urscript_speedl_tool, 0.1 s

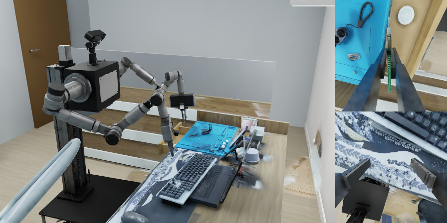R 24 706 1349, 21 98 0, -1 1 -100, 67. L 111 723 1817, 12 99 -2, -97 12 19, 7. Base. Camera 809, 0 34 94, 100 0 0

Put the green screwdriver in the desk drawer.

speedl(in_tool([0.000, 0.000, 0.000, 0.00, 0.00, 0.00]), a=5) # right
rq_move(70) # right
speedl(in_tool([0.000, 0.000, 0.000, 0.00, 0.00, 0.00]), a=5) # left
rq_move(255) # left
set_base([-0.027, 0.001, 0.04])
